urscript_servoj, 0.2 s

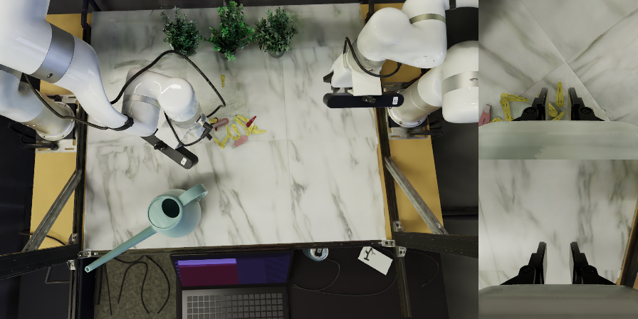R joints -6 -47 -9 0 55 -97, 31 -304 126, 0 0 -100, -1 -100 0, 25. L joints -8 9 -44 1 33 119, -58 109 47, 0 -1 -100, 61 80 -1, 23. Camera -310 -8 967, 17 -1 -98, -4 -100 0
servoj([-0.1094, -0.8172, -0.1555, 0.0085, 0.9586, -1.6912]) # right
rq_move(183) # right
servoj([-0.1316, 0.1484, -0.7621, 0.0097, 0.5785, 2.0753]) # left
rq_move(189) # left

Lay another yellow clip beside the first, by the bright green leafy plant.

rq_move(186) # right
servoj([-0.1322, 0.2000, -0.7548, 0.0114, 0.5229, 2.0738]) # left
rq_move(187) # left
